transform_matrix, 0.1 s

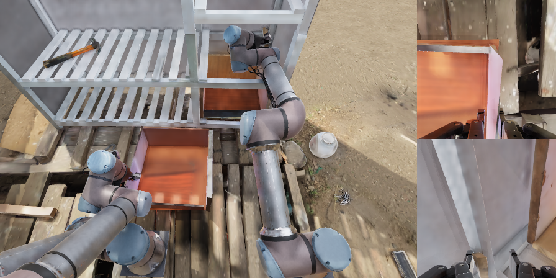R 976 -225 404, 56 -65 -51, 14 69 -71, 48. L 290 426 186, 25 7 -97, 0 100 7, 20. Camera -109 36 1076, 57 4 -82, 3 -100 -3
right matrix: -0.815 0.144 0.561 0.976 -0.326 0.687 -0.649 -0.225 -0.479 -0.712 -0.514 0.404; gripper: 0.048
left matrix: -0.968 0.000 0.253 0.290 0.018 0.997 0.069 0.426 -0.252 0.071 -0.965 0.186; gripper: 0.020

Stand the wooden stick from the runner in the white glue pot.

right matrix: -0.815 0.144 0.561 0.973 -0.324 0.689 -0.648 -0.219 -0.480 -0.710 -0.515 0.412; gripper: 0.032
left matrix: -0.968 0.000 0.252 0.290 0.019 0.997 0.070 0.426 -0.252 0.072 -0.965 0.186; gripper: 0.000
